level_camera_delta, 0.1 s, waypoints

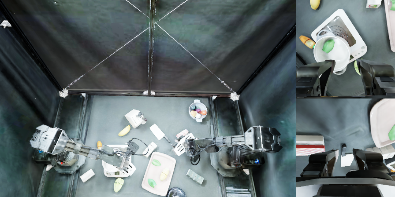R 174 1198 305, -39 89 22, -72 -15 -68, 30. L -132 1101 169, -11 98 14, 80 17 -58, 42. Camera 1254, 1 89 45, 100 -1 0

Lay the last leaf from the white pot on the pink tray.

R500500500500500500499 L476500513502530503501
